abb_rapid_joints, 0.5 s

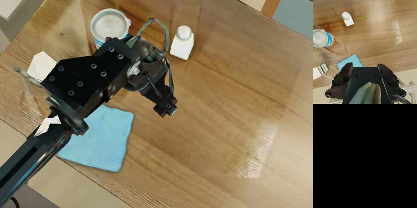R joints -7 -15 16 -4 76 3, 269 -45 214, 19 -7 -98, -18 -98 4, 51. Camera 119 -157 765, 24 16 -96, 55 -83 0
MoveAbsJ [-7.0,-15.1,15.9,-4.2,75.8,3.3], vmax, fine, tool0;
g_MoveTo 50.8;

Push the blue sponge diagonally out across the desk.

MoveAbsJ [-1.3,-20.0,29.0,-4.9,72.4,14.1], vmax, fine, tool0;
